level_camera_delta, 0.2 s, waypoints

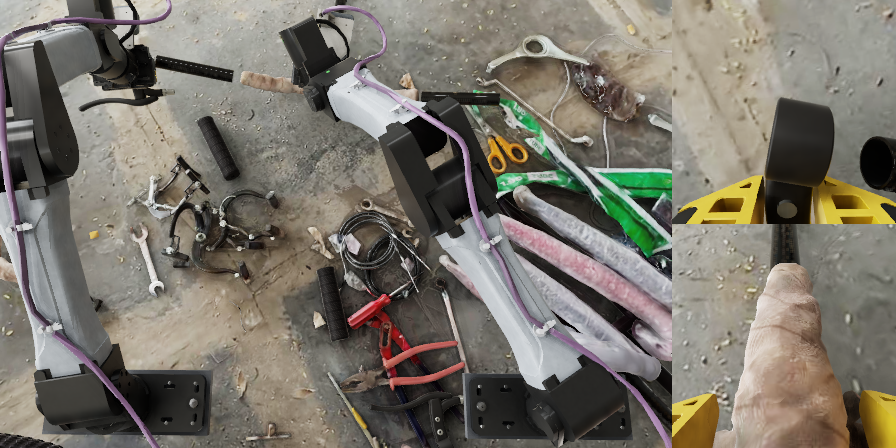R -9 854 521, 4 75 66, 99 7 -14, 69. L -350 831 491, -7 92 38, 99 3 10, 20. Camera 921, 0 97 25, 100 0 0

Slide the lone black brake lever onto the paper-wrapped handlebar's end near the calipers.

R498500502497499501499 L500500500500500500480
